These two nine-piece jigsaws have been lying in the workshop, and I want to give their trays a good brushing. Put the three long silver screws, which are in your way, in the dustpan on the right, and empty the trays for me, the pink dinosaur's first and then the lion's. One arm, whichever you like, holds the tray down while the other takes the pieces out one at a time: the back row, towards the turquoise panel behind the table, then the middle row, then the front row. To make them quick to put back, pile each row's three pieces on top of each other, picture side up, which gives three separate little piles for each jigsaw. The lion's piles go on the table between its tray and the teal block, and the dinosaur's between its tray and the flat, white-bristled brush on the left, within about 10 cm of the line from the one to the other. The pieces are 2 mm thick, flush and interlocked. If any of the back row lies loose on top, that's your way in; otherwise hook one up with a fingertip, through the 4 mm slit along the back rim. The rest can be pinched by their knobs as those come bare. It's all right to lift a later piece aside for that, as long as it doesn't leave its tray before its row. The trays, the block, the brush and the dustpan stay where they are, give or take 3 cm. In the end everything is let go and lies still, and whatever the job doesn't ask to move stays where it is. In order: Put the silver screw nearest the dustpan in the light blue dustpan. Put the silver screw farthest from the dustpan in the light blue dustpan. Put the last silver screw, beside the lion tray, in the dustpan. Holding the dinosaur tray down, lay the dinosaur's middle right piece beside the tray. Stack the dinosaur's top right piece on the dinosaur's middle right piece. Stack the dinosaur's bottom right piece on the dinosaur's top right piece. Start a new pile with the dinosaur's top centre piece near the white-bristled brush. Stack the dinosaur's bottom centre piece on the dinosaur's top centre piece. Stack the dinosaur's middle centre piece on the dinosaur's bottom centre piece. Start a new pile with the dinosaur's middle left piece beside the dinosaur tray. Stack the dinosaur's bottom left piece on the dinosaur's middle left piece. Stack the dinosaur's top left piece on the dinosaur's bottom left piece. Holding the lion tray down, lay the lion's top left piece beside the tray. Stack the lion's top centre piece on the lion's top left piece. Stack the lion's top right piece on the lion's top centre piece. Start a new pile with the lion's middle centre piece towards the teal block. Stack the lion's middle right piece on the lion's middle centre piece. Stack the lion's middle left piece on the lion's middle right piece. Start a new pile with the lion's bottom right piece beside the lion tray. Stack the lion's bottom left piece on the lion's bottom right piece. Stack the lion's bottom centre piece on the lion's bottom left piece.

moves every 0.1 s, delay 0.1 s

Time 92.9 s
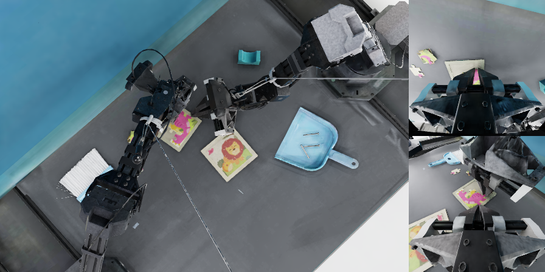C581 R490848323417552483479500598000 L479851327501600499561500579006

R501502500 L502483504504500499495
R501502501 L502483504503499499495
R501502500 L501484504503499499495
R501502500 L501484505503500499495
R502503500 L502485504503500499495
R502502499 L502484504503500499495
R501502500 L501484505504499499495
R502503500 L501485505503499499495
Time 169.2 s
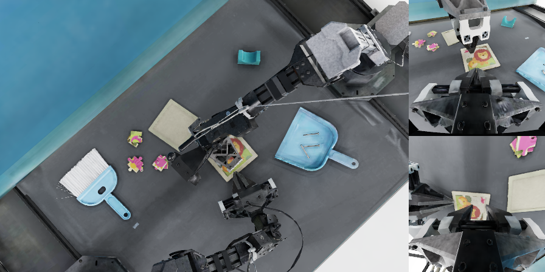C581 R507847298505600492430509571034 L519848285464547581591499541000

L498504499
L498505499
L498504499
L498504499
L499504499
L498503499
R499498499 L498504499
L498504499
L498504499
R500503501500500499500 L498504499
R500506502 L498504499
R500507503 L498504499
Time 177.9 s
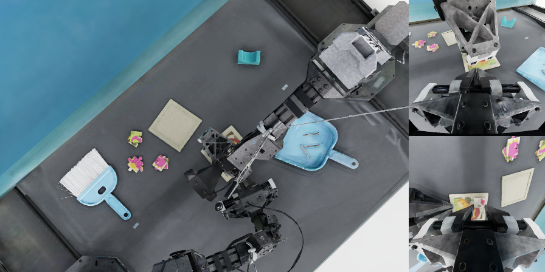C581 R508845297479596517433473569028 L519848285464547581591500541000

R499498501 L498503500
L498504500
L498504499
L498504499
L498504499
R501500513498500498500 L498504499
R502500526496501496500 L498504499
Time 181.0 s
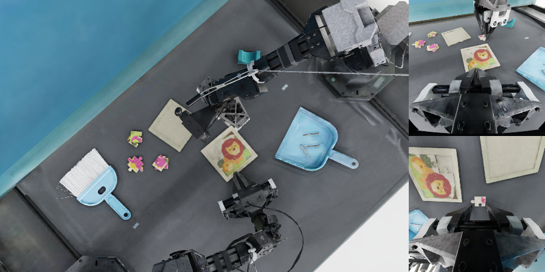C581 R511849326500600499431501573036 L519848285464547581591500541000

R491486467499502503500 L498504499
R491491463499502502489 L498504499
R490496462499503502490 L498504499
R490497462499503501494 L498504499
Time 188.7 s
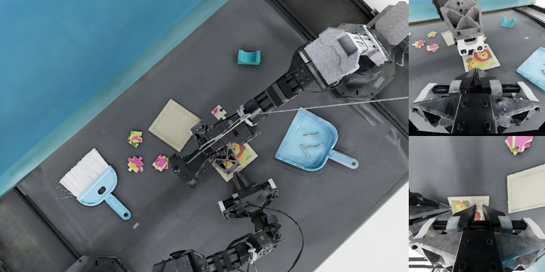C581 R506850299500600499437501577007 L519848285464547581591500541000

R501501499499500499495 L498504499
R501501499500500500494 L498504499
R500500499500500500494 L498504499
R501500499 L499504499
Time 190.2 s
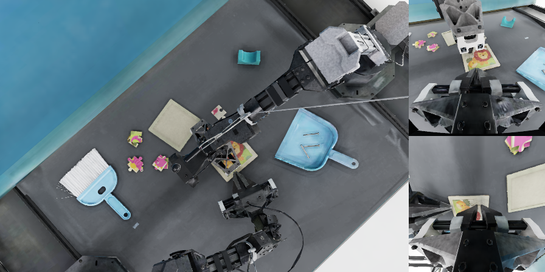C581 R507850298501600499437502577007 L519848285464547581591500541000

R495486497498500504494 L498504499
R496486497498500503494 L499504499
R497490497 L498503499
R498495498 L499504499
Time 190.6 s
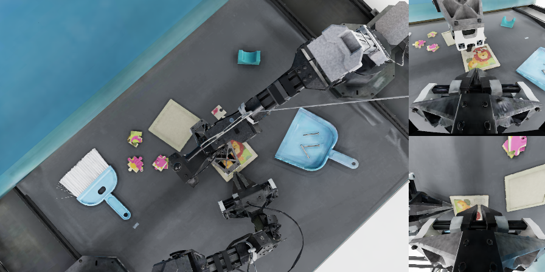C581 R506847298499600497437501577007 L519848285464547581591500541000

R499497499 L498504499
R499497499 L498504499
L498503499
R499499499 L498504499
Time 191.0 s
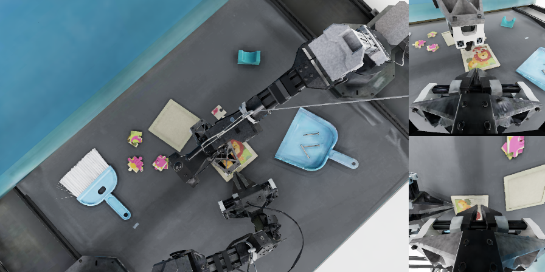C581 R506846298498600497437501577007 L519848285464547581591500541000

L499504499
L498503499
R498498514 L498504499
R496498528 L498504499
R495498541501500500494 L499504499
R495500549 L499504499
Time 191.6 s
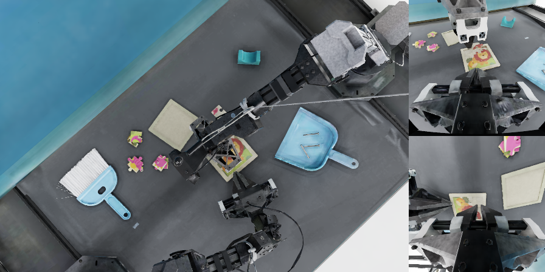C581 R505845303498600497436501576007 L519848285464547581591500541000

R496500548 L498504500
R500506540502501499494 L498504500
R503514535 L499504499
R505515521502500498494 L498505499
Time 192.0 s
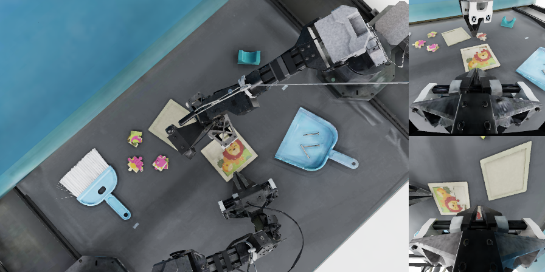C581 R504846317498600498436500577007 L519848285464547581591500541000

R504512512 L498504500
R504510507501500497494 L499504499
R505512506501500497494 L499504499
R505512506501500497494 L499504499
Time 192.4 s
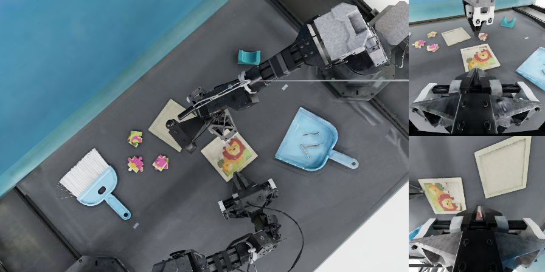C581 R504847318498600498436500577007 L519848285464547581591500541000

R505513506502500496494 L498503500
R506513506501500496514 L498504499
R504511506501500497510 L498504500
R504510505501501497507 L498505499
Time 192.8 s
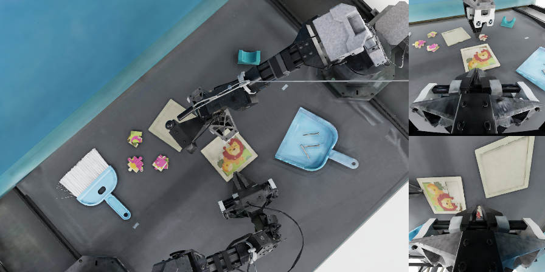C581 R504848319499600499436500577016 L519848285464547581591500541000

R503510506 L499504499
R503509505 L498504499
R502507505 L498504499
R500498503500500501500 L498504499
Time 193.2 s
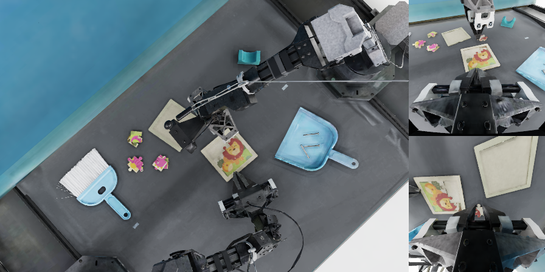C581 R505850320500600499437501577016 L519848285464547581591500541000

R496488499499500503500 L498504499
R502486490498500502505 L498504499
R508485482497501501505 L498504499
R513490475496502499511 L499504499
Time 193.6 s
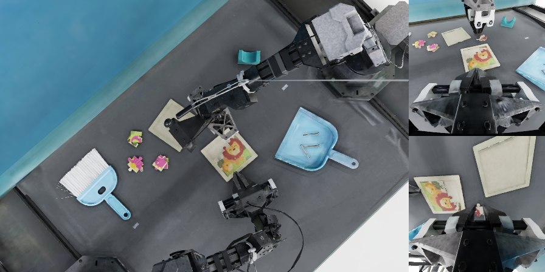C581 R505848319500600498438501578021 L519848285464547581591500541000

R515493472496502498509 L498504499
R514494474496501499505 L498504499
R512494479497501499500 L499504499
R508494485 L498504499
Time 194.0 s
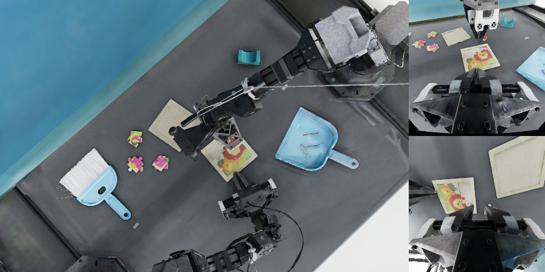C581 R510847311503600494439506579029 L519848285464547581591500541000

R506495487498501500506 L498504499
R505494488498501500506 L498505499
R506495489 L498504499
R506496488 L498504499
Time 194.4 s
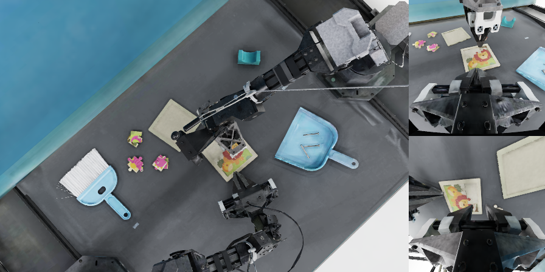C581 R511847308504600493441508580034 L519848285464547581591500541000

R506496488498500501500 L498504499
R507496487 L498504499
R504495490498501501500 L498504499
R503495493 L498504499
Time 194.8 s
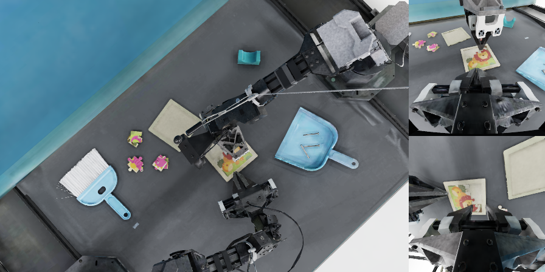C581 R513848305505600492441510580034 L519848285464547581591500541000

R502495495 L498504499
R501494496 L499504499
R500494496 L498504500
R500494496 L498504500
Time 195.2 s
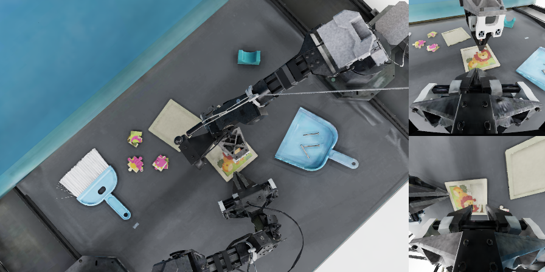C581 R513847305504599491442510581034 L519848285464547581591500541000

R501496497 L498505499
R501498498 L498504499
L498504499
L499504499
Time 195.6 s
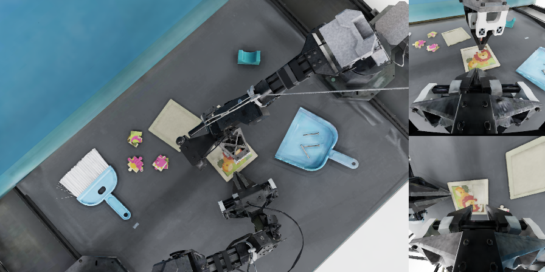C581 R513846304504599491441510580034 L519848285464547581591500541000

L499504499
L499504499
L498503500
L498504499
L498504499
L498504499
L498504500
L499503499
R503504501501499498500 L499504499
R504509502501499497500 L499504499
R504508502502499497500 L499504499
R504511502502499497500 L499504499
R505513502502499496500 L499504499
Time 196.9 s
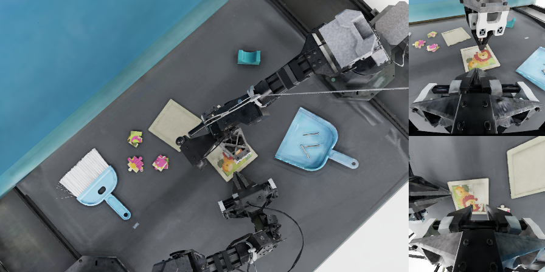C581 R514847305505599491441510580034 L519848285464547581591500541000

R504512502502499497500 L499504499
R503509501 L499504499
R504509500 L499504499
R503509501 L498505499
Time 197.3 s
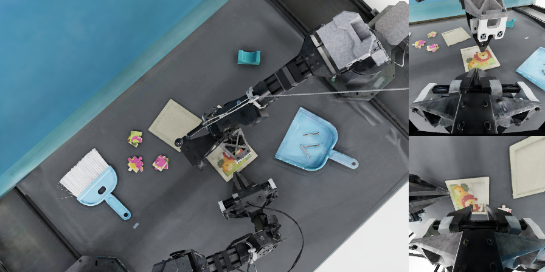C581 R515849305507599492441510580034 L519848285464547581591500541000

R502508501 L498504500
R502508501 L498504500
R503507501 L498504499
R503506500500499498500 L499504499
R504505498499499497500 L498504499
R504504498 L498504499
R503503498 L498504500
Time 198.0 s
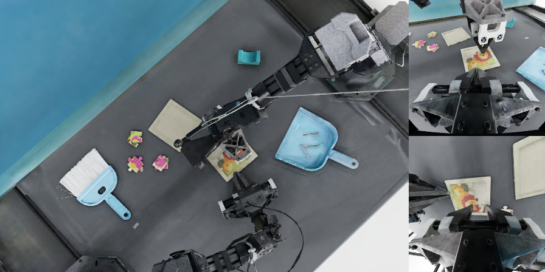C581 R515850305508599492441512580035 L519848285464547581591500541000

R503502497499500498500 L498504500
R504502497 L499504500
R503502497 L498504500
R503502497 L499504499
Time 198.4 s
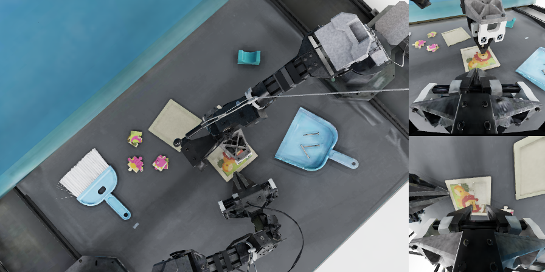C581 R515850304508599491442512580035 L519848285464547581591500541000

R504502497 L498504499
R503502497 L498504499
R503502497 L498503500
R502502498 L499504499
R502502497 L498504499
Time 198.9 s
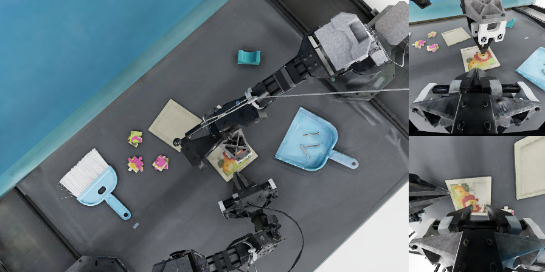C581 R516850304509599491442513580035 L519848285464547581591500540000

R502502498 L499504499
R502502498 L498504500
R502501498 L498504499
R502501498 L498504499
R502501498 L498503500
R502501498 L498505499
R502501498 L498504499
R502502498 L498504500
R501501498499500500500 L498504500
R500498498498500501500 L498504500
R500500497503500504500 L498504499
R503502496508500507500 L498504500
R502500496512499511500 L498504500
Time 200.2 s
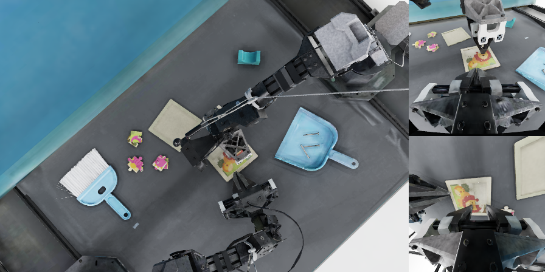C581 R515850304506600494442509581035 L519848285464547581591500540000

R502498497514498511500 L498505499
R503498498514498511500 L498504500
R503497498514498511500 L498503500
R502497498514498511500 L498504500
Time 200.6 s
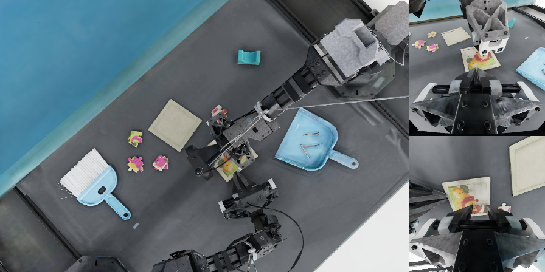C581 R515849304493599510443488581035 L519848285464547581591500540000

R503497498514497510500 L498504500
R502499499509498507493 L498504499
R500500501505498503493 L497505500
R498500503502499502489 L498504500
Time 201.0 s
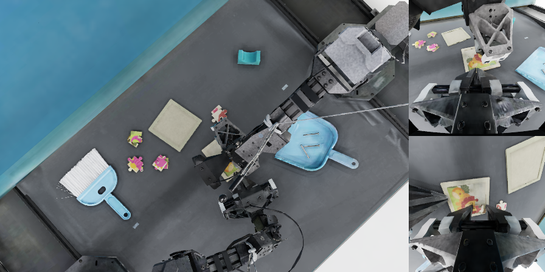C581 R516849304485597521443474578030 L520848285465547581592500540000

R498500503501500501492 L498504500
R499500502501500501494 L498504500
R499500502501500501494 L497505500
R498496501500500502494 L497504500
R497494500499500502504 L498504500
R497492500 L497504500
R495488499498500503500 L497504500
R495486499498500504500 L497504500
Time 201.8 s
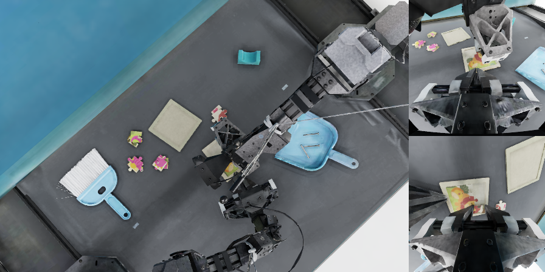C581 R516849304485596522443474578028 L520848285465547581592500540000

R494484498498500505500 L497504500
R494486499498500504500 L497505500
R494489500498500504500 L497504500
R493491503499501503500 L497504500
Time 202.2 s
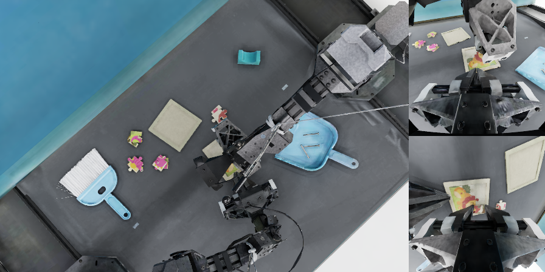C581 R516847303484597520443474578028 L520848285465547581592500540000

R493490503499501503500 L497504500
R493491504499501503500 L497504500
R492490503499501503500 L497504500
R494492503 L497505500
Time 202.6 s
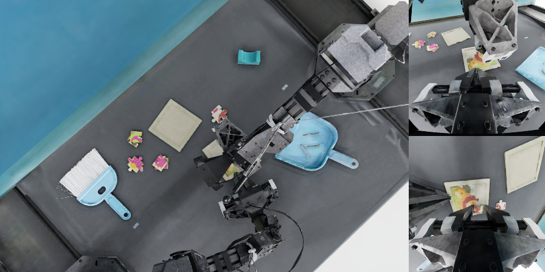C581 R516846303483597520443474578028 L520848285465547581592500540000

R495496503 L497504500
R496498503 L497504500
R497499502 L497504500
R498499500 L497504500
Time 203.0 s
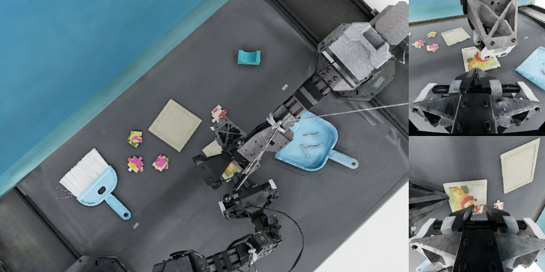C581 R515845303482596520443474578028 L520848285465547581592500540000

L497504500
L497504500
L497505500
L498504500
R495499508497505499500 L497504500
R490499517494511498500 L497504500
R486499524492516497500 L497504500
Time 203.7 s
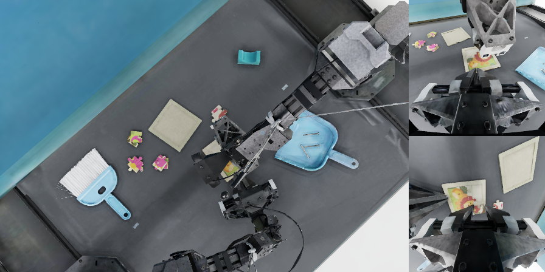C581 R513845305484597518448477582028 L520848285465547581592500540000

R485499525492517496500 L498504500
R485499525492517496500 L497504500
R485498522491516496500 L497504500
R485499522491516496500 L497504500
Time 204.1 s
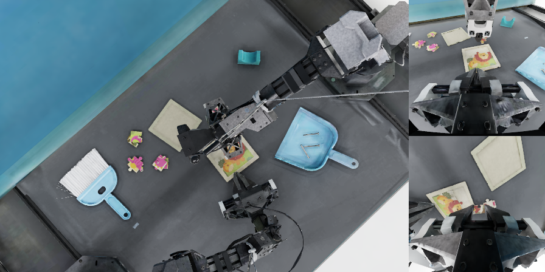C581 R508844315491599511467487593028 L520848285465547581592500540000

R486501522491516496500 L497504500
R491507518491516496500 L498504500
R496514513491516495500 L497504500
R499515506495510496500 L497504500
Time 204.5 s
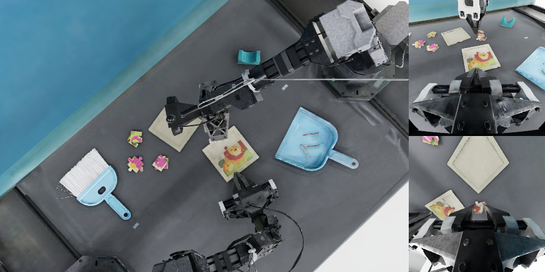C581 R503844322496600501486499599028 L520848285465547581592500540000

R503514501498504496500 L497504500
R504512498500500497500 L497504500
R505512498500499497500 L498504500
R505512499500499497500 L497504500
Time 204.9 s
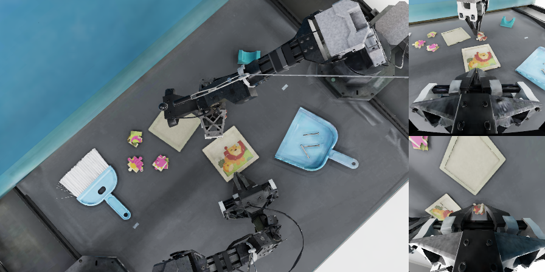C581 R503847323498600499490500600028 L520848285465547581592500540000

R504510499500500497500 L497504500
R505509499501499497514 L497504500
R504508499500499498510 L497504500
R504508498500499498505 L497504500
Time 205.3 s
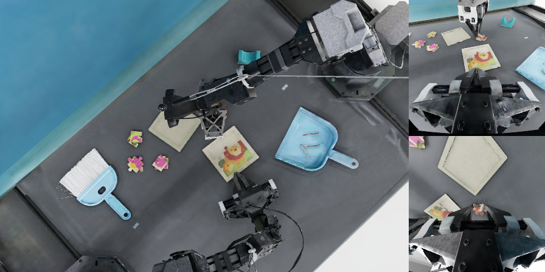C581 R504848323499600499491500600038 L520848285465547581592500540000

R503507499 L497505500
R504507499 L497504500
R503505499 L498503500
R500496498500499500500 L497504500
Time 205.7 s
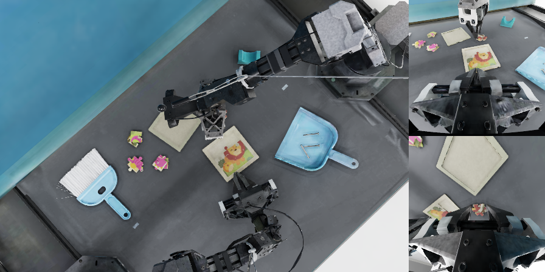C581 R504849323500600500491500600038 L520848285465547581592500540000

R497488498499500502500 L498504500
R499488493499507503500 L497505500
R500487487498514503500 L498504500
R503490482499518502494 L497504500
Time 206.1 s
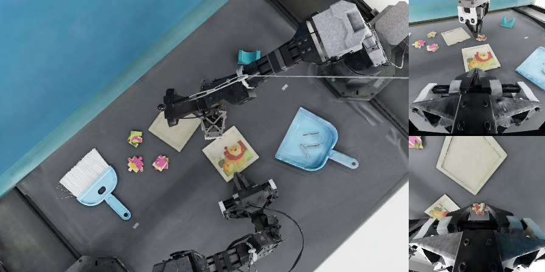C581 R504848322499600499499501600038 L520848285465547581592500540000

R504491480499519502494 L498504500
R504492480499519502494 L497504500
R503491481498519502500 L497504500
R502491481498519502500 L498503500
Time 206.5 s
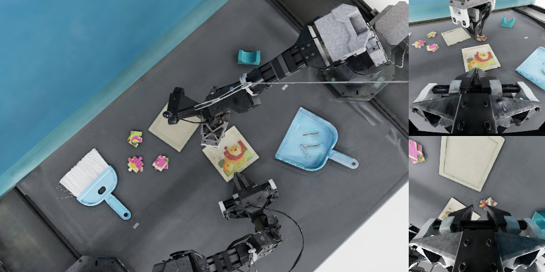C581 R507848316499600499524501597030 L520848285465547581592500540000

R502491481498519502500 L497504500
R501491480499519502495 L497504501
R502492480499519502495 L497505500
R503494480499518502494 L498504500
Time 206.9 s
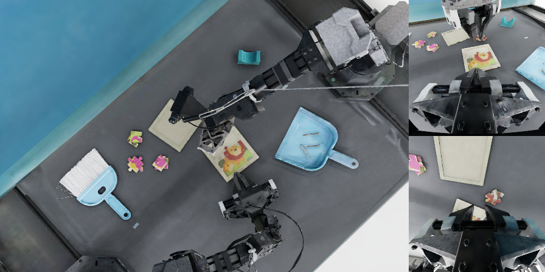C581 R509847311499600499548502588026 L520848285465547581592500540000

R502495481499518502500 L497504500
R501496482499517502495 L497504500
R501496484499515501500 L497504500
R500497487499512501500 L497505500
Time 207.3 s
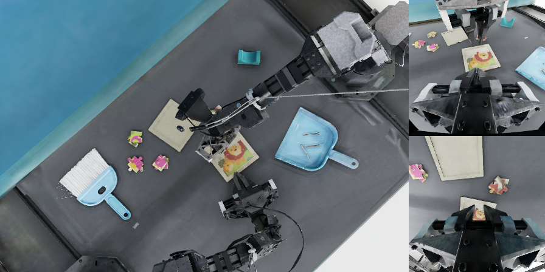C581 R510846305498600498566503575020 L520848285465547581592500540000

R500499492499507501500 L497504500
R501500492499507501500 L497504500
R501499491500508501500 L497504500
R503500489500509500500 L497504500
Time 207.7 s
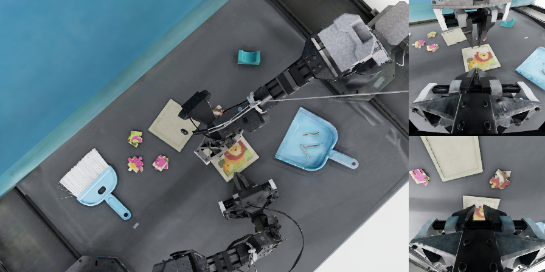C581 R510846303497600497574504567020 L520848285465547581592500540000

R503500488500509500500 L497504500
R500499493500506500500 L497504500
R499499495 L497504500
R498498497 L498504500
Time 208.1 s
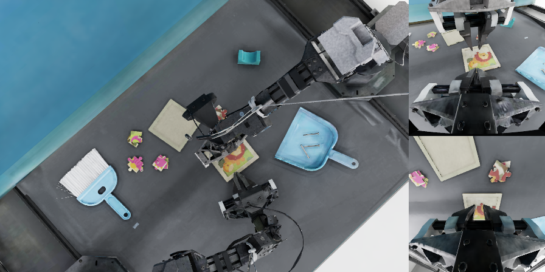C581 R511846301498600498579503561020 L520848285465547581592500540000

R499499498 L497505500
R499498497 L497504500
R499498498 L497504500
R499498498 L497504500
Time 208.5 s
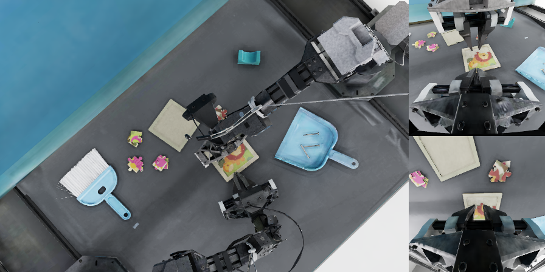C581 R511846301498600498579503561020 L520848285465547581592500540000

L497504500
L497505500
L497504501
L497504500
L497504500
L497504500
L497504500
L497504500
L497504500
L497504500
L497504500
R501502502501501500500 L497504500
R502504504502502499500 L497504500
R503507505503501498500 L497504500
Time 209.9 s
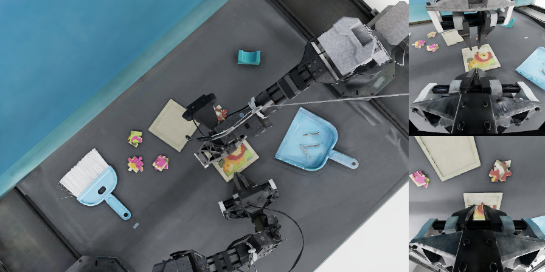C581 R511846301497600498580503560020 L520848285465547581592500540000

R504510505502500497500 L497504500
R504510504502500497500 L497504501
R503510503 L497505500
R504510503502500498500 L497504500
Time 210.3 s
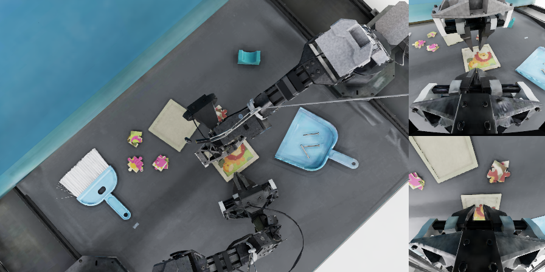C581 R512849302500600501580500560020 L520848285465547581592500540000

R504510503 L498504500
R503508503 L497504500
R503505503 L497504500
R502504503 L498504499
